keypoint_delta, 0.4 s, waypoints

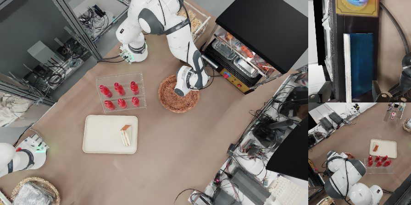R 364 1102 512, 62 38 69, -27 92 -28, 61. Camera 1214, 0 98 21, 100 0 0

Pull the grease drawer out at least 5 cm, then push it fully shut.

R537513530503484499506495502
